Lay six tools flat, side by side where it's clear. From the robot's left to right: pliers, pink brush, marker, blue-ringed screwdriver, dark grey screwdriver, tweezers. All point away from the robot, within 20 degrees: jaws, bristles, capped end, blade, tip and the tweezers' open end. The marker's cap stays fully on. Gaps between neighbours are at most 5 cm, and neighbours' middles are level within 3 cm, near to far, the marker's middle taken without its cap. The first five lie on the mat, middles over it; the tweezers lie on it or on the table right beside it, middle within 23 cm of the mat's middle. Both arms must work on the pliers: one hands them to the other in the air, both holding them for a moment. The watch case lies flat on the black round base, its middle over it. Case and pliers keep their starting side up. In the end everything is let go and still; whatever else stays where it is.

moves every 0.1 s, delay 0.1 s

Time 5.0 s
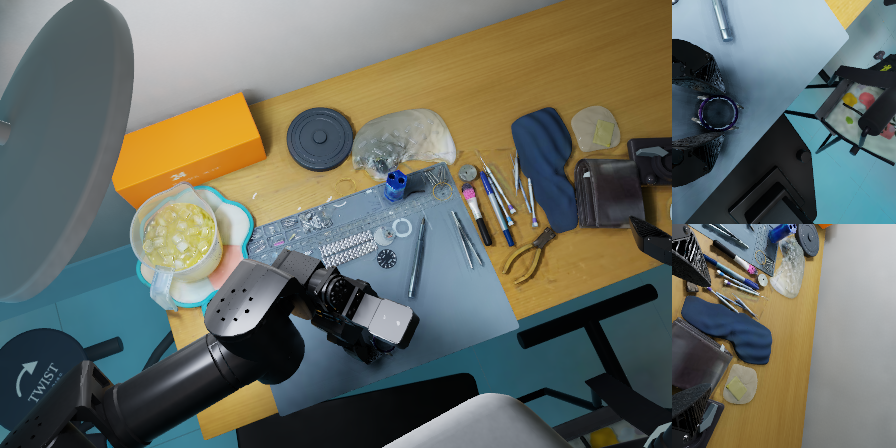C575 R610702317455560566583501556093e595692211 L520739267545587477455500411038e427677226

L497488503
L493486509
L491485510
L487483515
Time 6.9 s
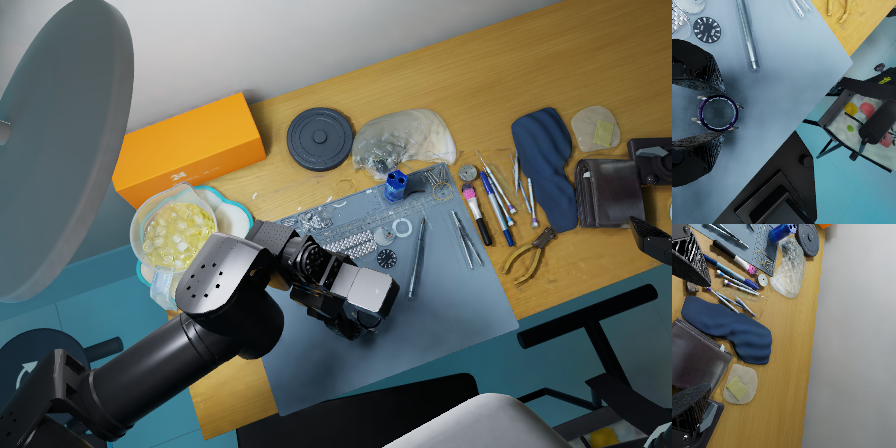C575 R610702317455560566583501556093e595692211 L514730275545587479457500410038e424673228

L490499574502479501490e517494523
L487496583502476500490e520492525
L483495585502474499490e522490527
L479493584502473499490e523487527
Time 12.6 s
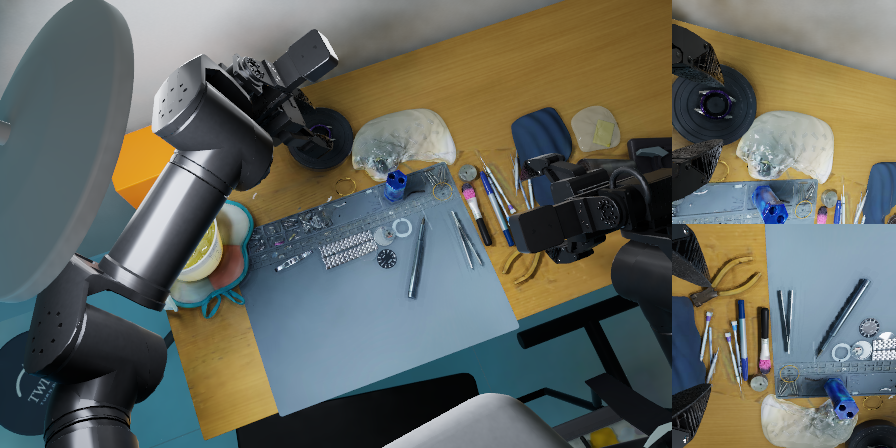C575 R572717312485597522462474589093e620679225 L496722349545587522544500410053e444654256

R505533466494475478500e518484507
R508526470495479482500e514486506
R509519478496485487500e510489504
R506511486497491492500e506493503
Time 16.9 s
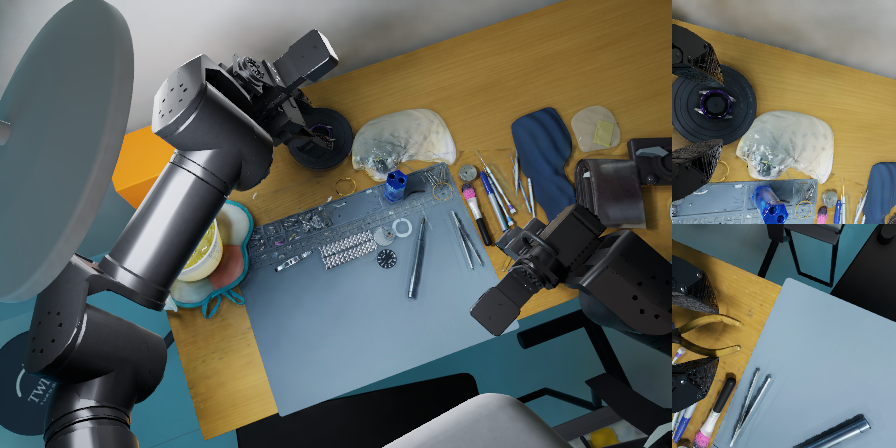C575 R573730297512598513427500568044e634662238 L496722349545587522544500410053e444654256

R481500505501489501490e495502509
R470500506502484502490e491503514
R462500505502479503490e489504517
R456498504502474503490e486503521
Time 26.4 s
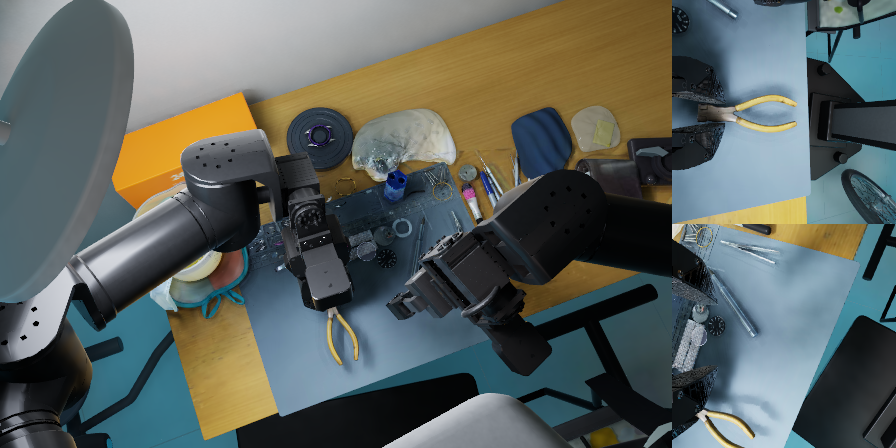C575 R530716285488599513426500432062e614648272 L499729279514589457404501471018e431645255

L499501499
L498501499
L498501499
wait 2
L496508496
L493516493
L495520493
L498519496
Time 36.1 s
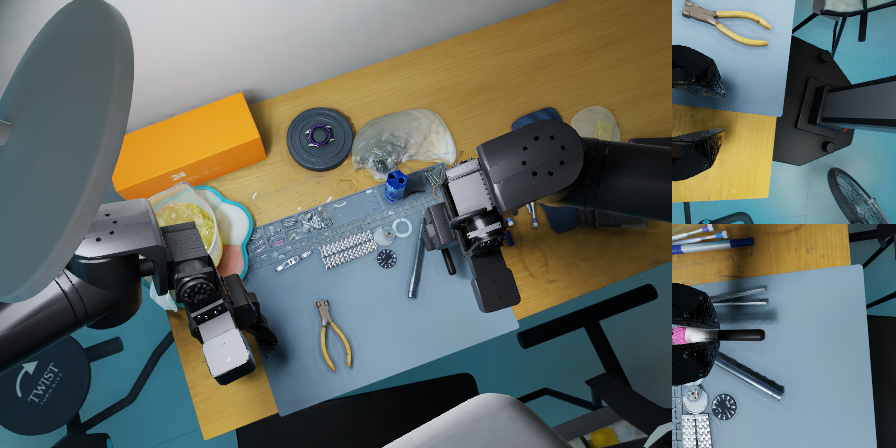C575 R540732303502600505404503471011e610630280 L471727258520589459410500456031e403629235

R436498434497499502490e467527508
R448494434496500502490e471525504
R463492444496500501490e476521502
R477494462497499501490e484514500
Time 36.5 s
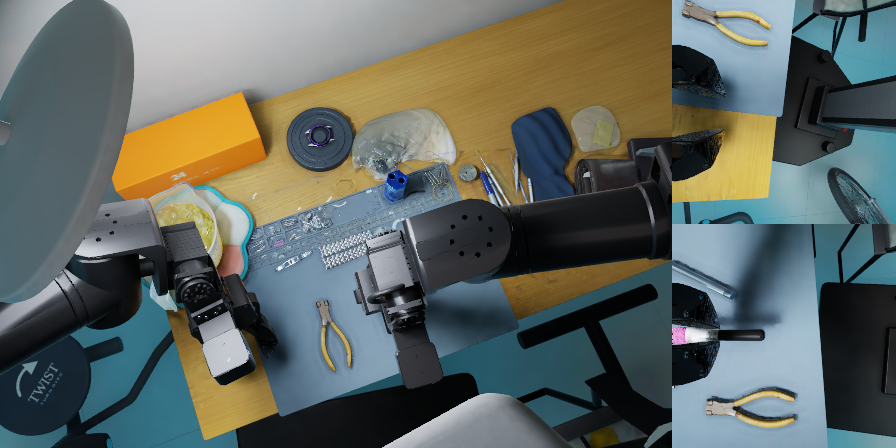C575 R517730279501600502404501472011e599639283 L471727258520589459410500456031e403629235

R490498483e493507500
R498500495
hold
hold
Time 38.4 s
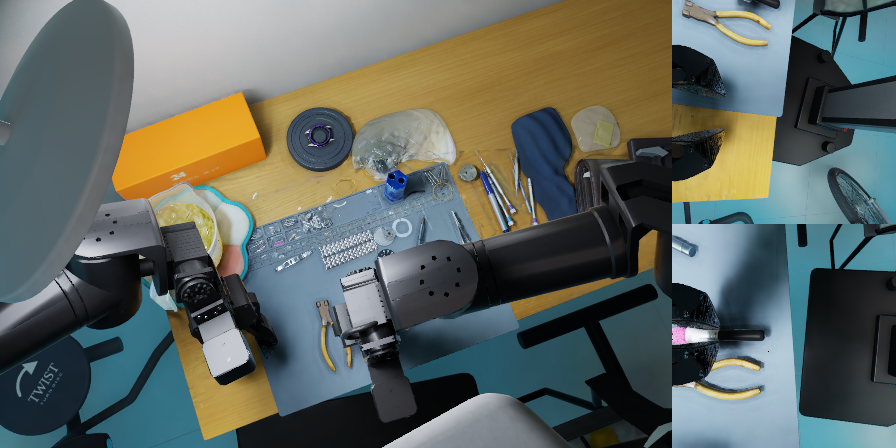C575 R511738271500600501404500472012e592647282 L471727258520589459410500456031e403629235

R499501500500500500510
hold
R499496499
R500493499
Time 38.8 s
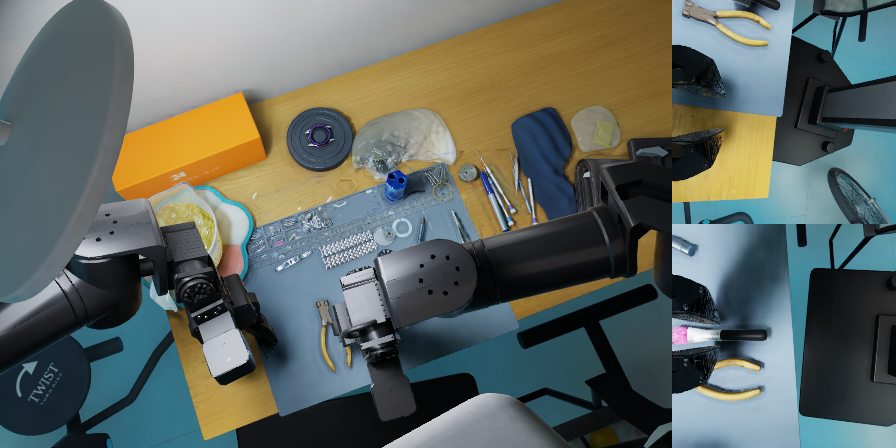C575 R511738271500600500404500472021e592647282 L471727258520589459410500456031e403629235

R500488501
R501486503
R500488503
R503489504500500500511
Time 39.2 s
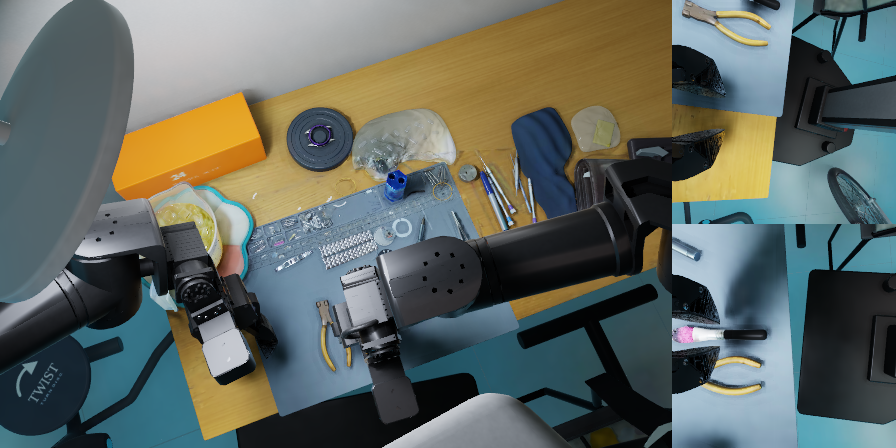C575 R511734271500600500404500471022e593645283 L471727258520589459410500456031e403629235

R505488506500500500511
R506486508501500500508
R504489506
R502495503
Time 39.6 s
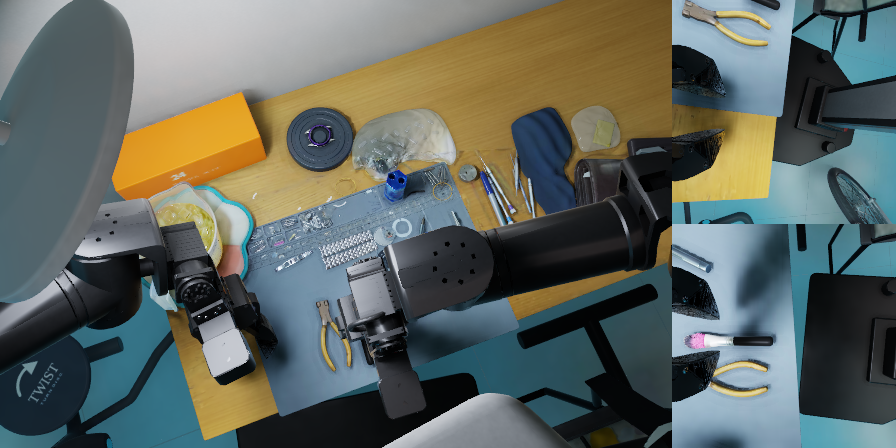C575 R513730272500600500404500471031e595643283 L471727258520589459410500456031e403629235

R501499502
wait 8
R502501505e503498500
R508504521502500502500e509493499
R517507543506500503500e518487498
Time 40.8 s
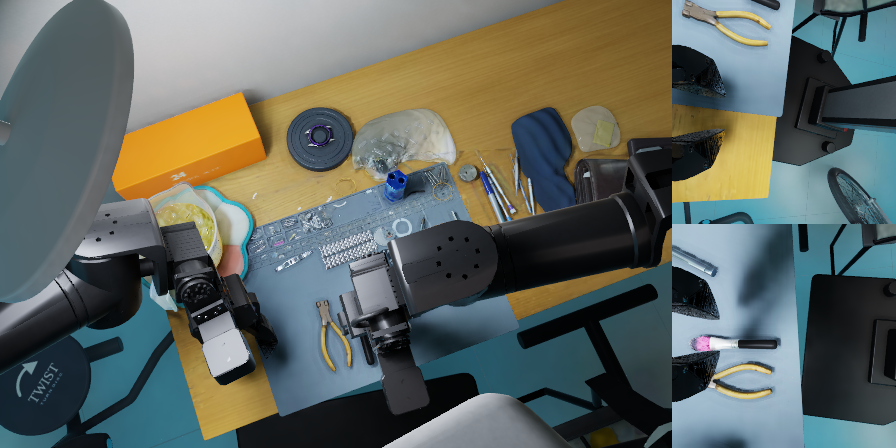C575 R514729275499600501404499471031e597641283 L471727258520589459410500456031e403629235

R530508561508499503500e525482497
R543507569508498502500e529478494
R558504572507499501500e533475491
R569500567506500500500e534475488
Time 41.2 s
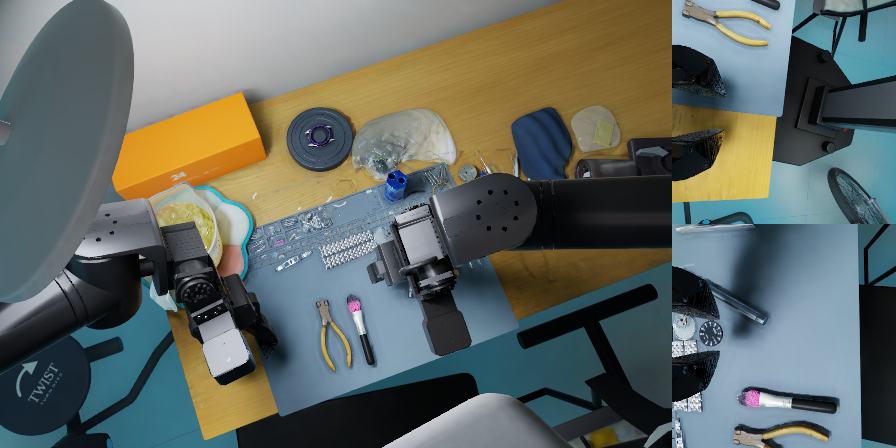C575 R526732298494599510406497467031e607634281 L471727258520589459410500456031e403629235

R577497558504501498500e533477486
R577495544e529480485
R570494530499502498500e525484485
R557495519498502499500e519489487
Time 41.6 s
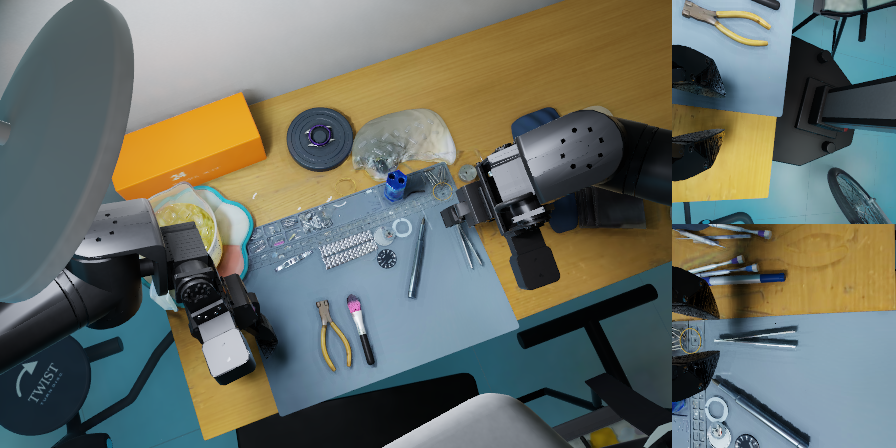C575 R555732318495599513406500466031e619626276 L471727258520589459410500456031e403629235

R535496511e511493492
R515498504e505497496
R502499500
hold
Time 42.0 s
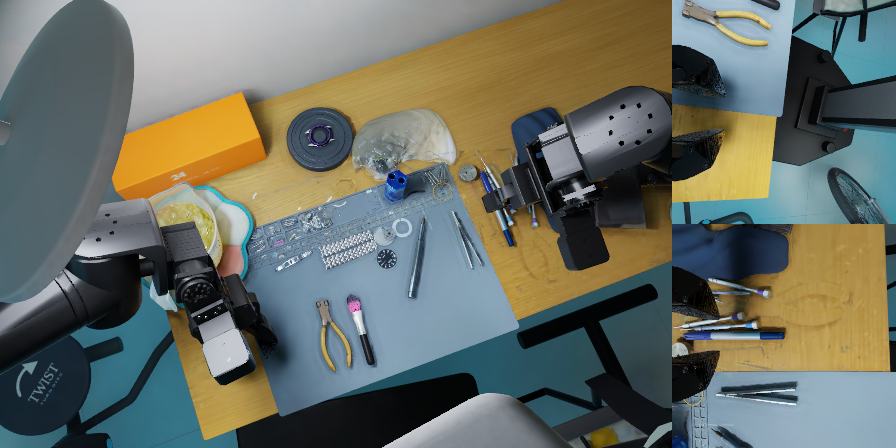C575 R568730322496599512405500468031e623623273 L471727258520589459410500456031e403629235

hold
hold
R500506498500500499487
R500512496500500499487
R500516493500500500490
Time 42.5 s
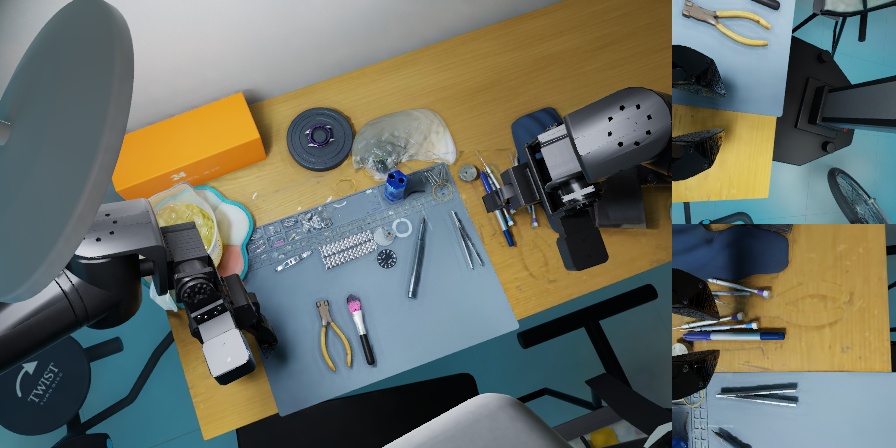C575 R568731322496599512405500468026e623624273 L471727258520589459410500456031e403629235

R499515493
R500515495
R500515498
R499512499
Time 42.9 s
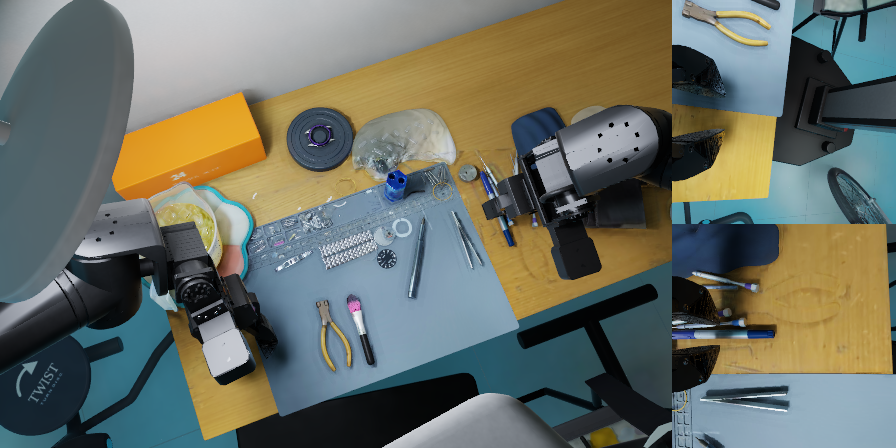C575 R568736320496599512405500468020e623626273 L471727258520589459410500456031e403629235

R499509500
R500506500
R501504499
R499502499500500500481
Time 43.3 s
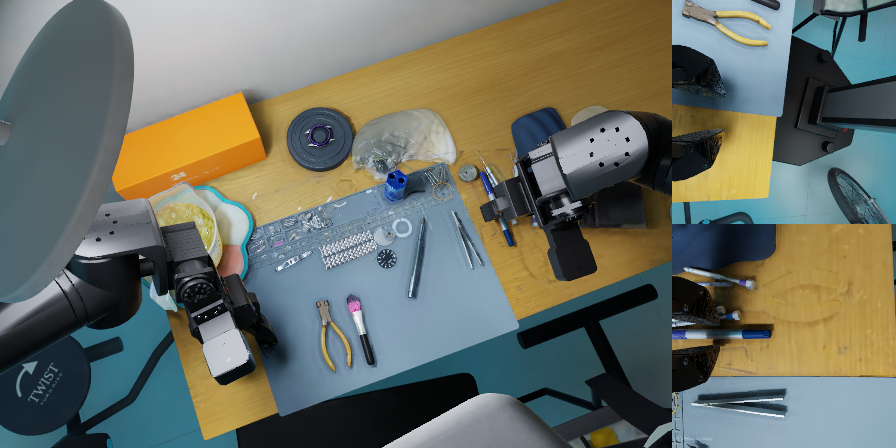C575 R568739320496599512405500468020e622627273 L471727258520589459410500456031e403629235

R499502499500500500481
R499502499499500500487
R499501499499500500491
R500501499500500500491
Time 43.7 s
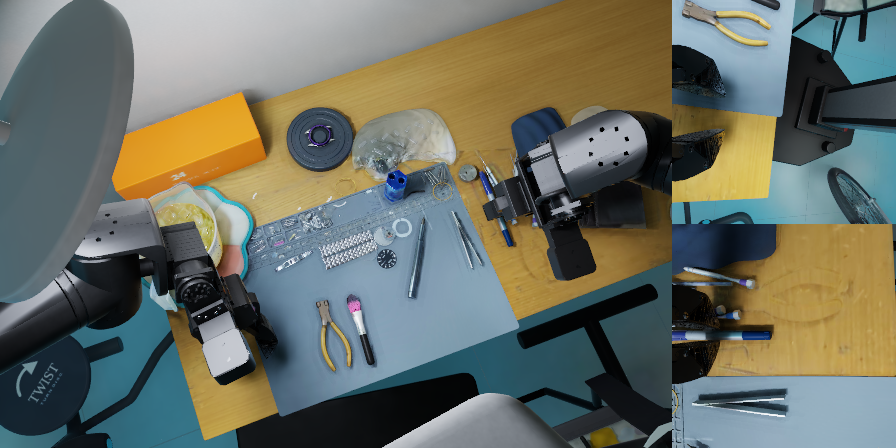C575 R568739320496599512405500468009e622627273 L471727258520589459410500456031e403629235

R500501499500500500491
R500498499
R501494499
R501490497
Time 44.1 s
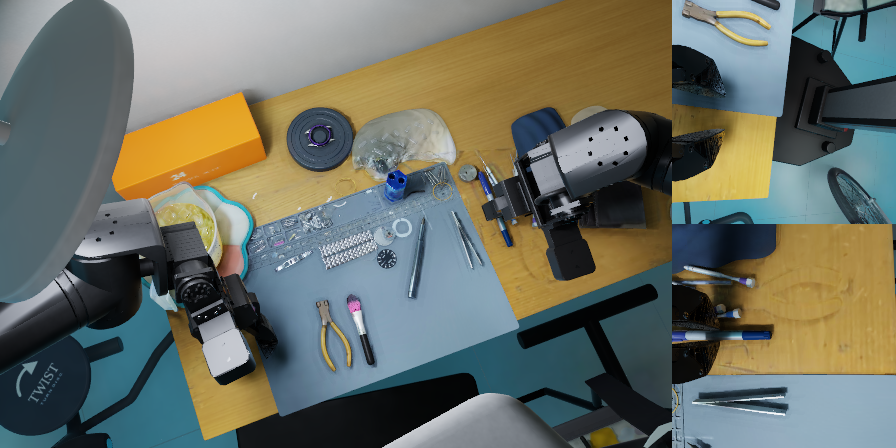C575 R567739320496599511405500468010e622627273 L471727258520589459410500456031e403629235

R501488497
R500487494
R500487492
R500490494
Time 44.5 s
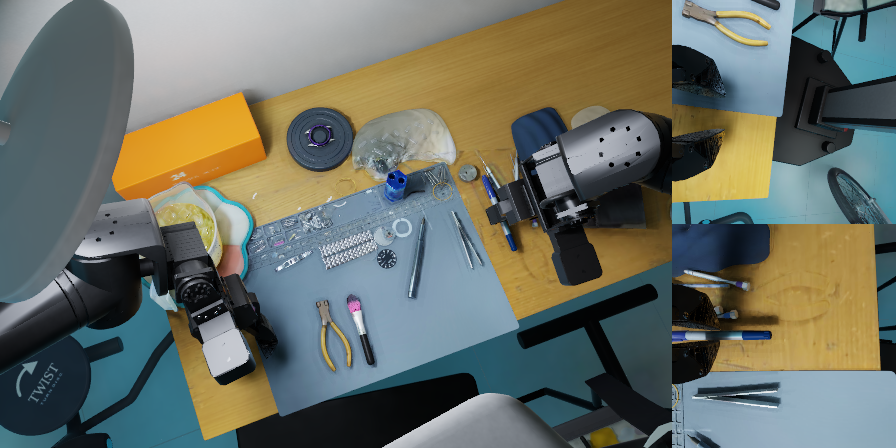C575 R568736317496599511405500468010e624626272 L471727258520589459410500456031e403629235

R500491494
R501490492
R501489490
R500489491
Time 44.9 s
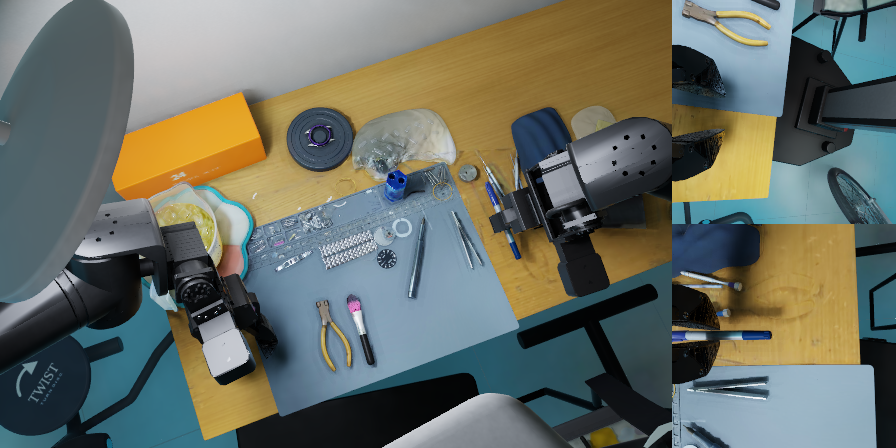C575 R569733313496599511405500468010e627625269 L471727258520589459410500456031e403629235

R499492496
R499496501
R500497503
R500498503
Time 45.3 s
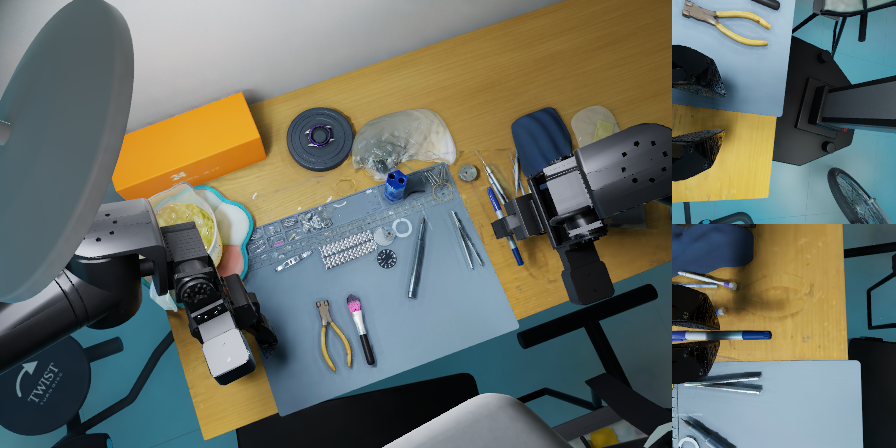C575 R568731311496599511405500468010e629624268 L471727258520589459410500456031e403629235

R500498503
R500498502
R500498502
hold
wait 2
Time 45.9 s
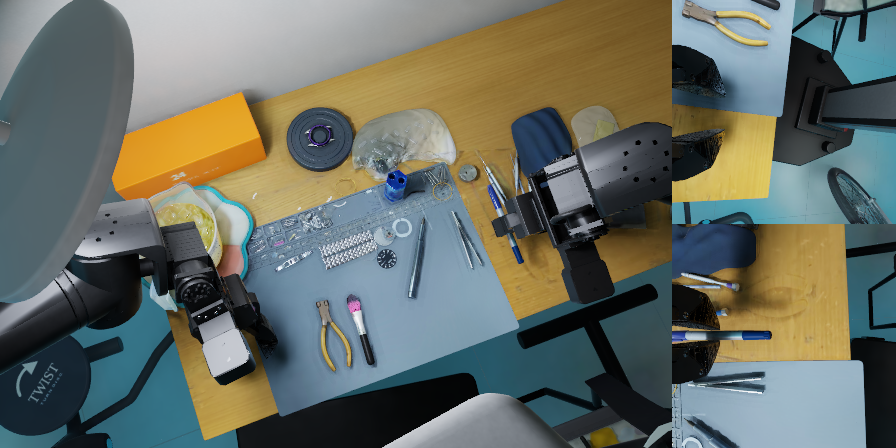C575 R568730311496599512405500468010e629624268 L471727258520589459410500456031e403629235

hold
R495500499e498500502
R480501498502499500491e493502507
R460502492503498501491e485505513
R444504481502498502491e479508518
R436504472e473511521
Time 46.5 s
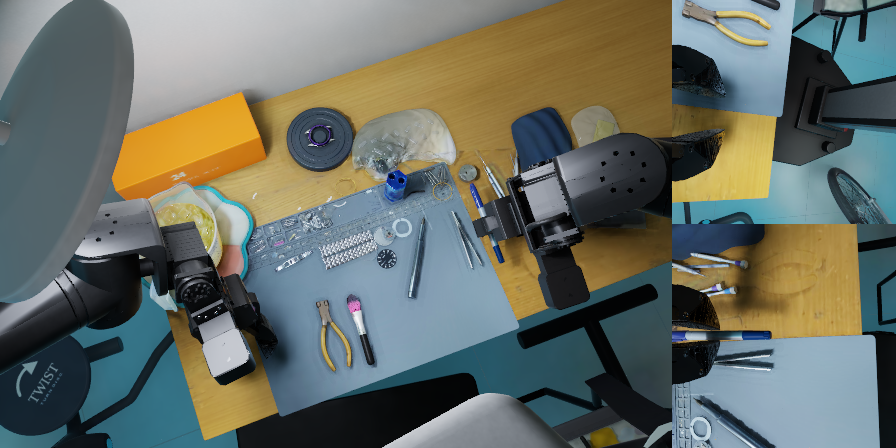C575 R558730311495599516405500469010e625625271 L471727258520589459410500456031e403629235

R433504461500499501491e468513522
R435502451e467514520
R445501442497499500491e467514517
R456500441496500499491e468514514
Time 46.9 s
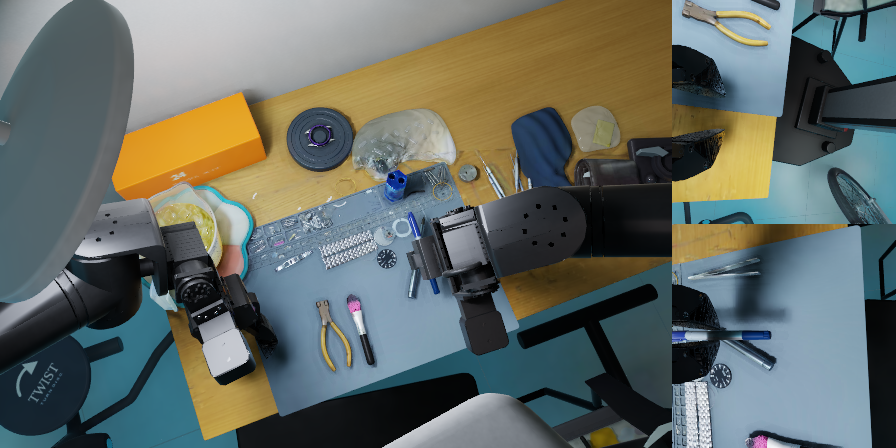C575 R533730296494598517405500470010e613629279 L471727258520589459410500456031e403629235

R467498446496501499491e472513511
R478498455496500499491e478510507
R488500470497500499491e486507504
R496501486e494504502
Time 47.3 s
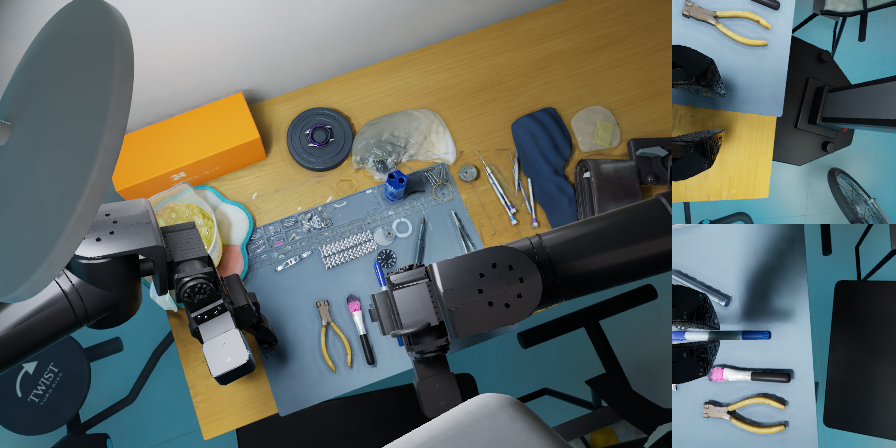C575 R521729278496599513404500472010e604634283 L471727258520589459410500456031e403629235

R499501494
R500501498
R500501498
R500501498
R500501498
R500501498
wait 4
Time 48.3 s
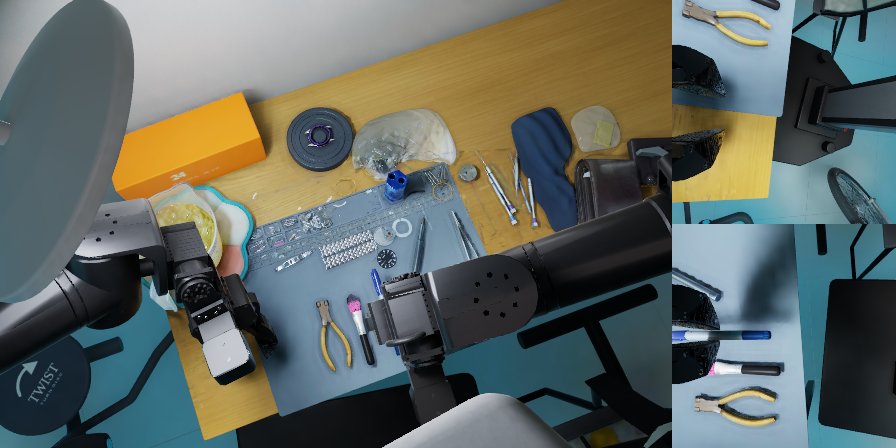C575 R521729276497599512404500472010e602635283 L471727258520589459410500456031e403629235

R497506498
R495511497
R495514496
R497509498
R498510499
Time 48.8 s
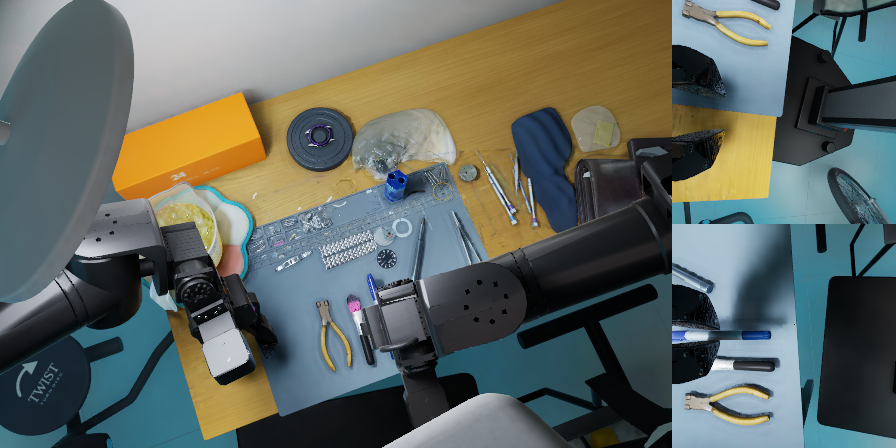C575 R519733274497599512404500471010e600637283 L471727258520589459410500456031e403629235

R499512501
R500510500
R500508501
R499508502
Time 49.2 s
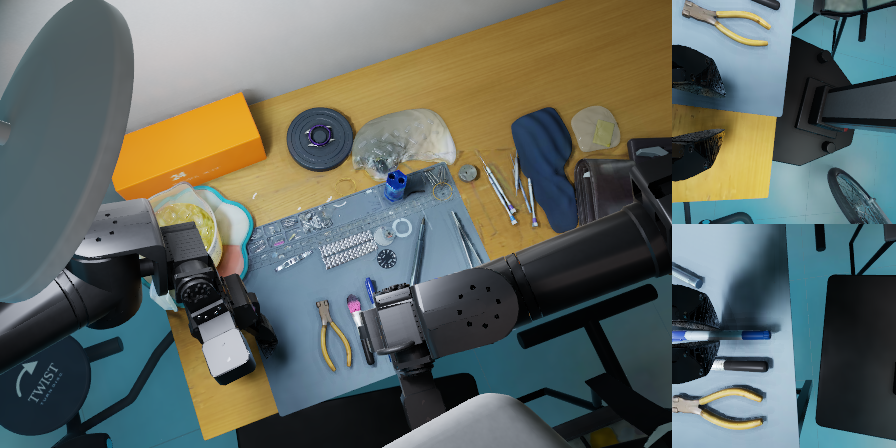C575 R519737274497599512404500471010e599639283 L471727258520589459410500456031e403629235

R500507501
R500504501
R500502502500500500514
R500501502500500500512
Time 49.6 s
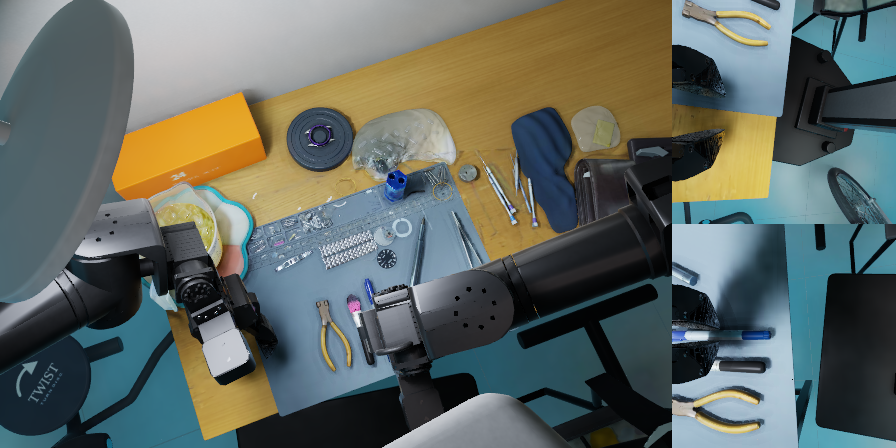C575 R519739274497599512404500472010e598640283 L471727258520589459410500456031e403629235

R500500501500500500510
hold
R500496501
R500493501
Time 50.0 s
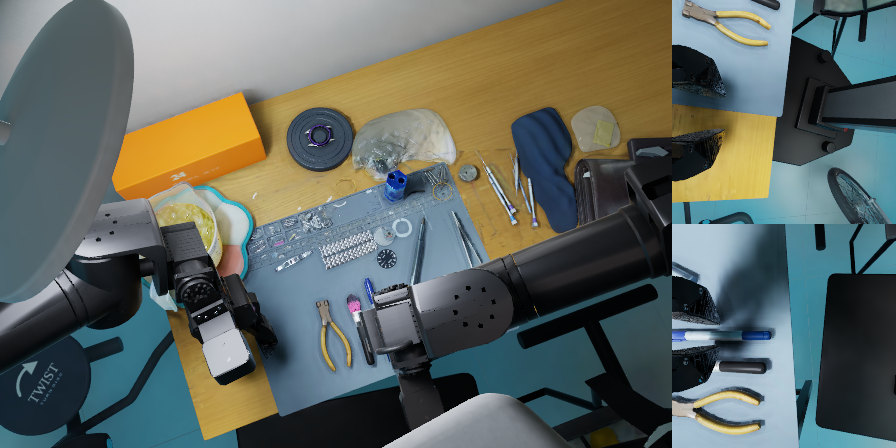C575 R519739274497599512404500471020e598640283 L471727258520589459410500456031e403629235

R499489504
R499488507
R499488511501500500512
R499489513501500500512
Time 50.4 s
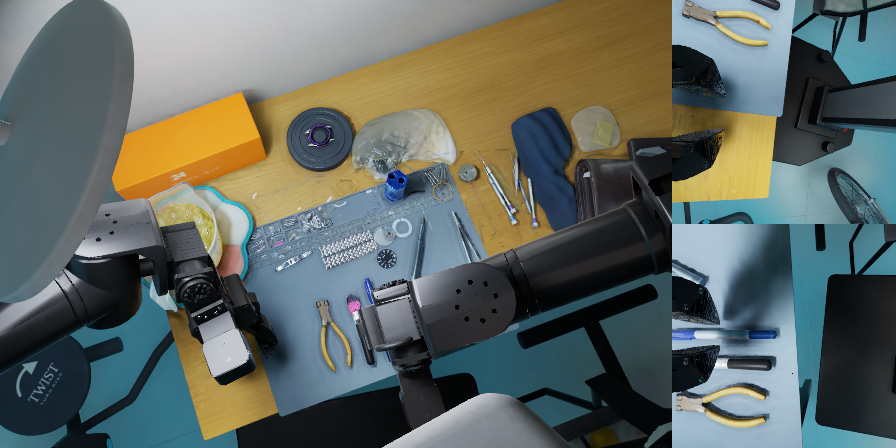C575 R518736275497599511404500471021e598638284 L471727258520589459410500456031e403629235

R499491512501501500510
R499492513
R499492514
R498490516
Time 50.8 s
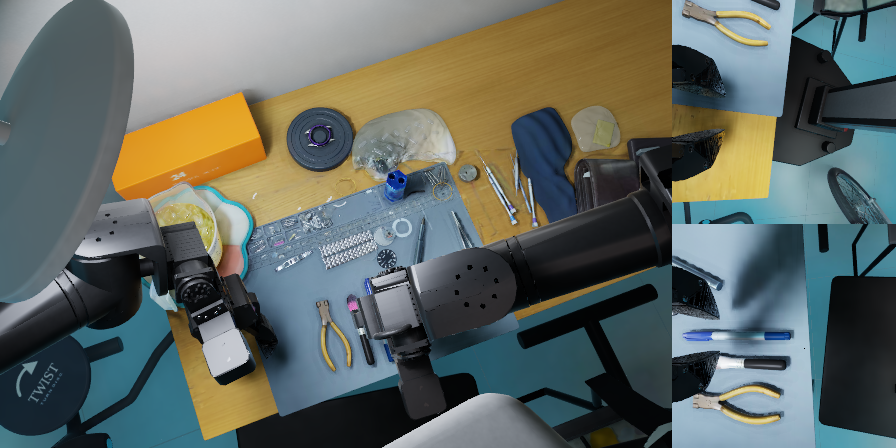C575 R518733278497599511404500471032e598636284 L471727258520589459410500456031e403629235

R497490515
R499494510
R500497506
R500499502
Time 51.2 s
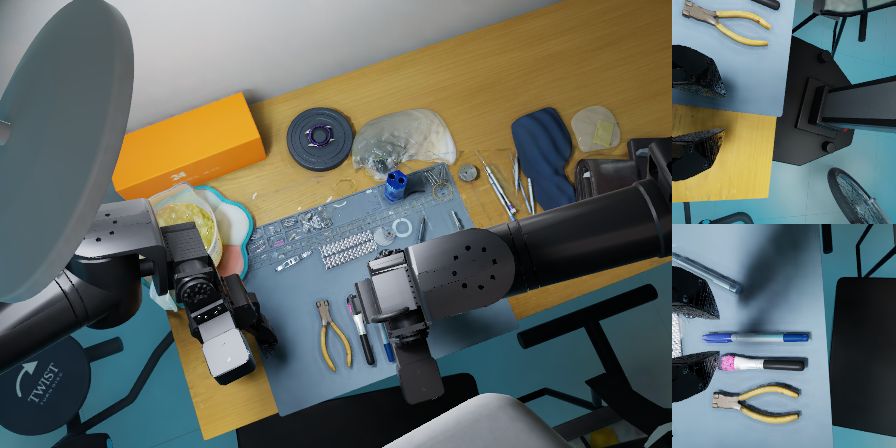C575 R517730282497599512404500471032e598633285 L471727258520589459410500456031e403629235

R500499502
R500499502
R500499502
R500499502
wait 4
R501501505e502499500
R505503518501499501500e506496499
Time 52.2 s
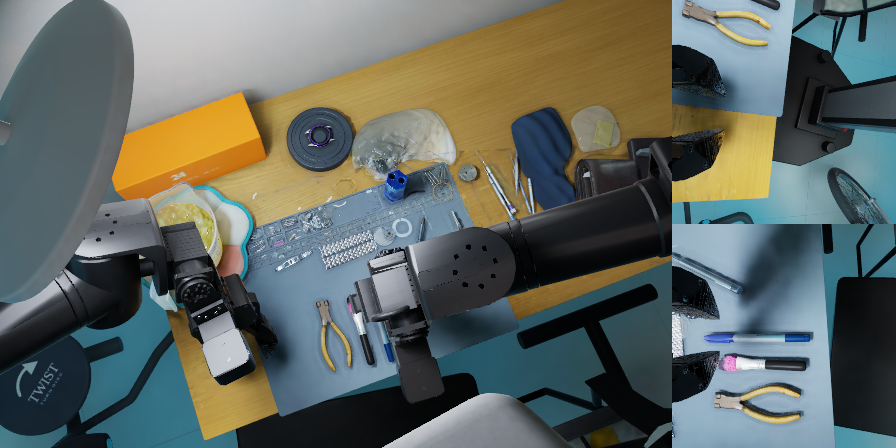C575 R517730283497599512404500472032e598633285 L471727258520589459410500456031e403629235

R511505535503497502500e511491498
R521507550505497502500e516487496
R533507558505497501500e519485495
R545505562504497500500e522484493
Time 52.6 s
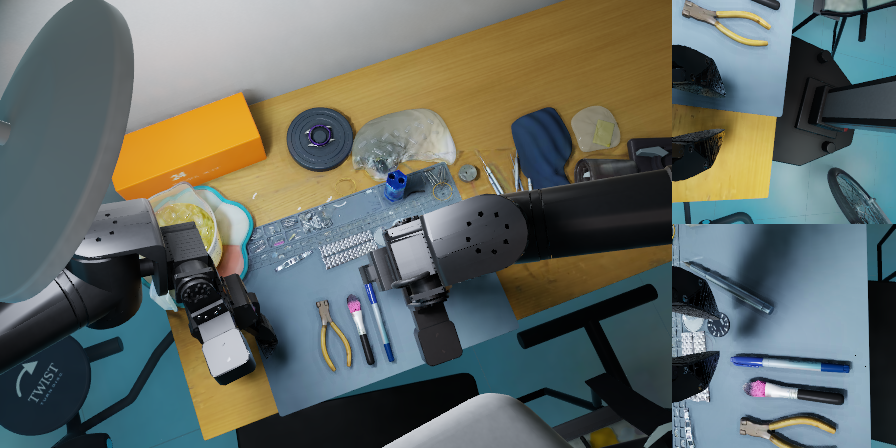C575 R522732297493598516406498467032e603630284 L471727258520589459410500456031e403629235

R556503560502498499500e523483492
R566501554501499498500e522483490
R571498544499500498500e522484490
R570496533497501497500e519487490
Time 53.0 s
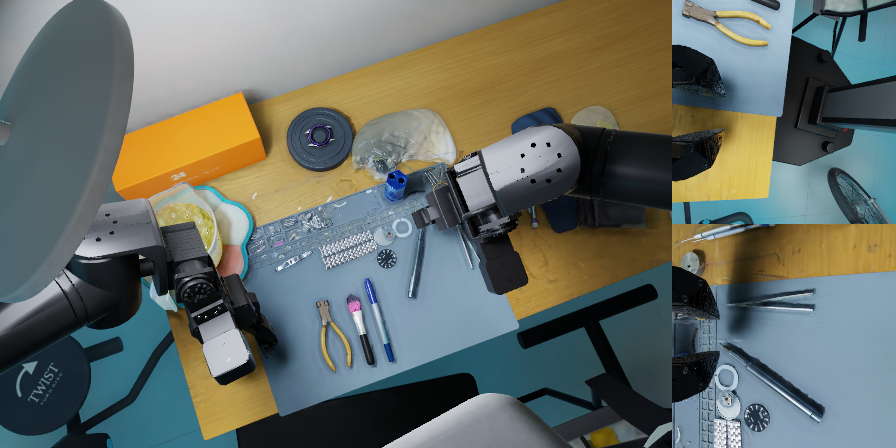C575 R544733319492598517407499462032e611623280 L471727258520589459410500456031e403629235

R563494523496502497500e515490491
R549495514497502498500e512493493
R532496507e508495495
R513499501e503498498
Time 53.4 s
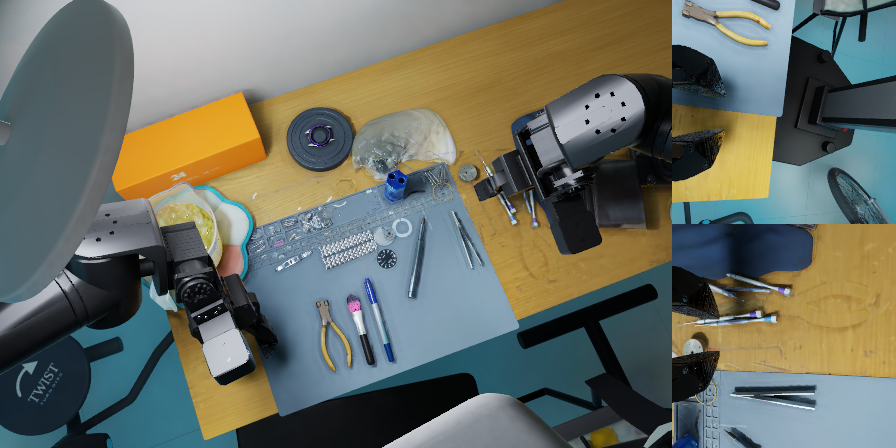C575 R566731327495599512407500464032e617620277 L471727258520589459410500456031e403629235

R503500499
hold
hold
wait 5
R499506500499499500482
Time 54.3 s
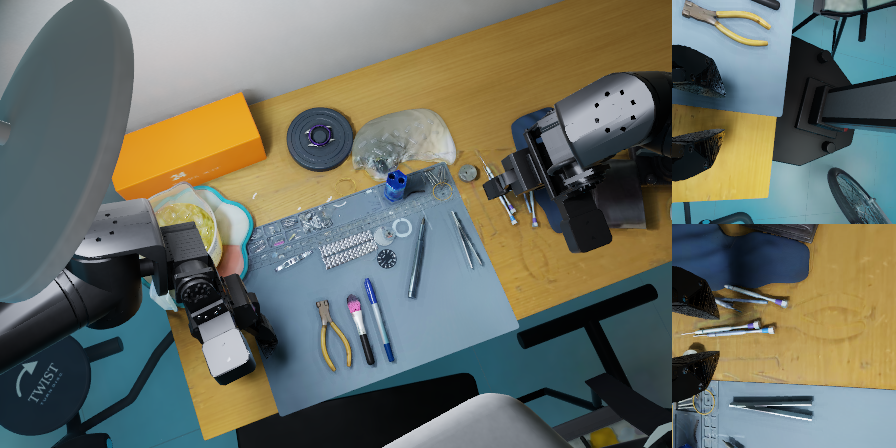C575 R569731327496599512407500464032e618619276 L471727258520589459410500456031e403629235

R499512501499497500482
R500516501500496499485
R501515500500497499494
R500515500499498500500
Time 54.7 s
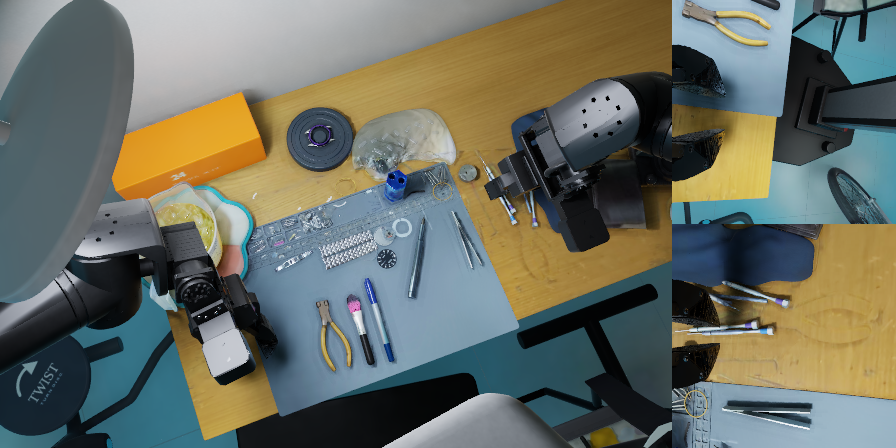C575 R568734328495599512408500461015e617620278 L471727258520589459410500456031e403629235

R500515501
R501511501
R500508500
R502507499
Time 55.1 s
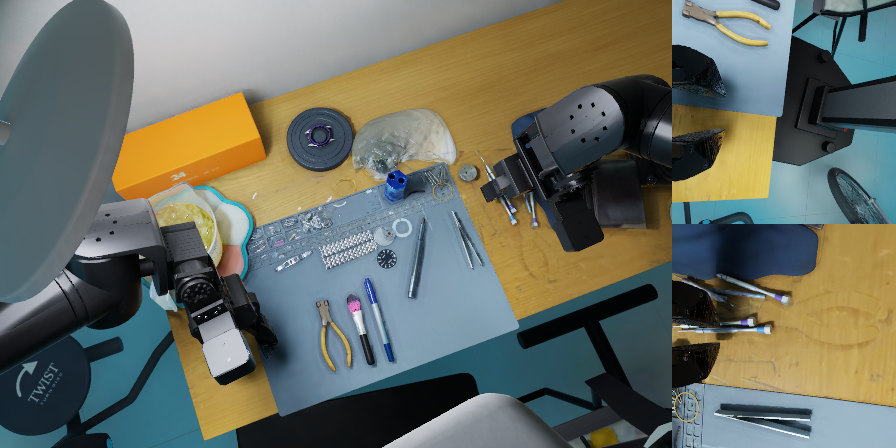C575 R567738328495599511409500459014e614622279 L471727258520589459410500456031e403629235

R501504498
R500503499500499500486
R500503499500499500486
R501503499500500500491
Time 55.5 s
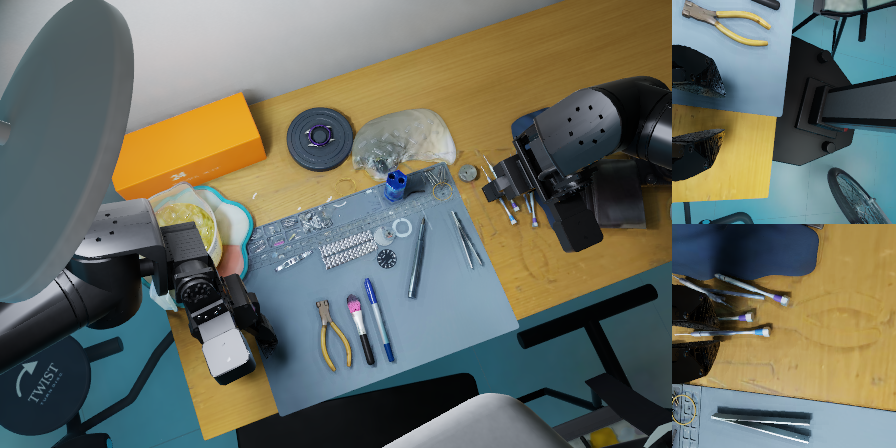C575 R568739329495599511409500458007e614623279 L471727258520589459410500456031e403629235

R501502498
R501502498
R501502498
R501499498
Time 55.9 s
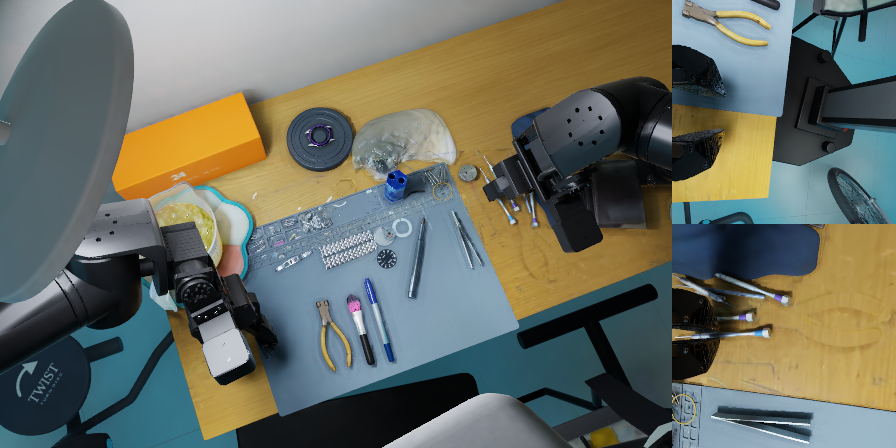C575 R568740329495599512409500458004e614623279 L471727258520589459410500456031e403629235

R501495498
R501491496
R500488498
R498487495
R497487493
